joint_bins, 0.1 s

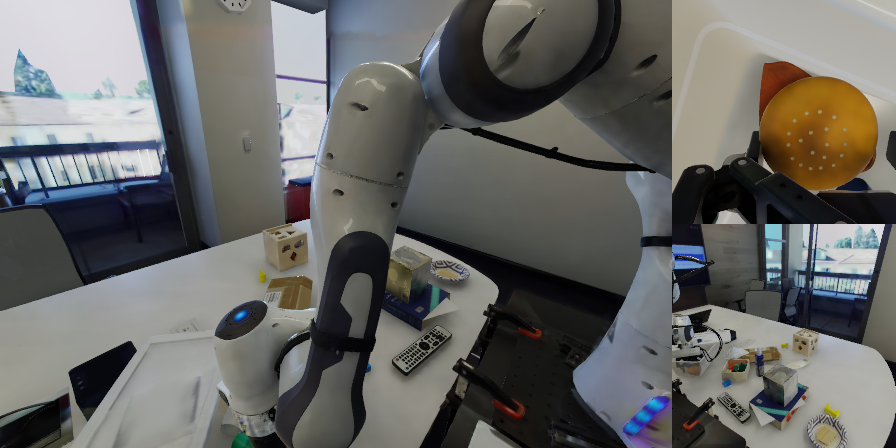R joints 33 56 5 -111 -14 161 -1, 411 343 3, -8 -7 -99, -75 66 1, 87. Camera 160 495 590, 61 -70 -37, -76 -66 0

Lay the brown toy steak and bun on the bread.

127 128 129 128 129 128 128 247
